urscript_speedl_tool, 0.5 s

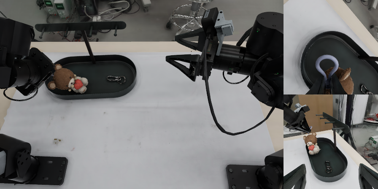R 77 353 330, -92 12 36, 37 1 93, 68. L -274 442 335, -7 78 62, 71 -40 58, 10. Camera 554, -1 86 50, 100 1 0

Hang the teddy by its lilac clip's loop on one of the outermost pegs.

speedl(in_tool([0.000, 0.000, 0.000, 0.00, 0.00, 0.00]), a=5) # right
rq_move(76) # right
speedl(in_tool([0.027, 0.029, -0.046, -0.20, 0.40, 0.54]), a=5) # left
rq_move(255) # left
